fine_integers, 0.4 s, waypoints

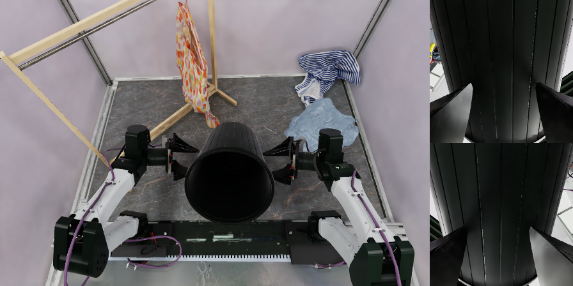R 165 -125 238, 20 96 -20, -58 -5 -81, 71. L 176 100 238, 9 -98 -18, 57 -9 81, 71. Camera -178 7 963, 50 4 -87, 0 -100 -4
16540,-12461,23773,-16403,6938,2745,7135,17575,9961,23782,16598,5991,-3648,7107

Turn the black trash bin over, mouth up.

17383,-12374,23099,-16078,10098,5790,6951,18807,8861,23008,16889,9198,-6599,7021
